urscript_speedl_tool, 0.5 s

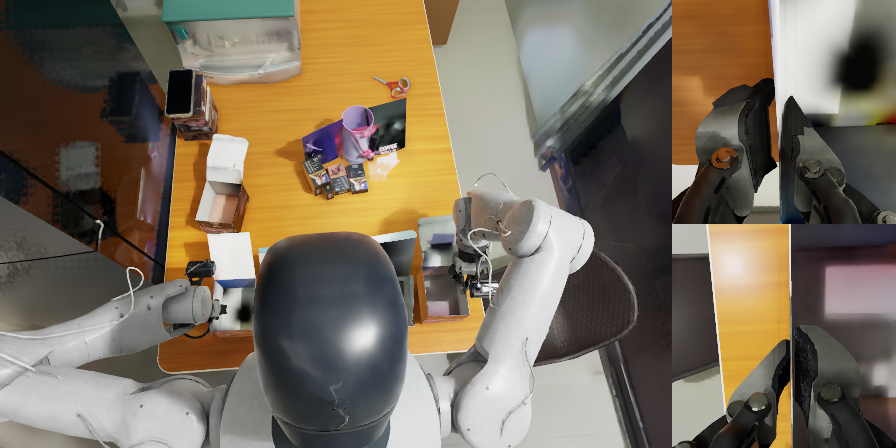R 330 1148 282, 3 84 -55, -100 1 -3, 2. L -328 1152 224, -1 99 14, 100 0 4, 2. Camera 1242, -1 93 38, 100 1 0

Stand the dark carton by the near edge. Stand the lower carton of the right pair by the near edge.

speedl(in_tool([-0.013, 0.007, 0.023, 0.02, 0.00, -0.05]), a=5) # right
rq_move(255) # right
speedl(in_tool([-0.015, 0.009, 0.023, 0.00, 0.00, -0.04]), a=5) # left
rq_move(255) # left
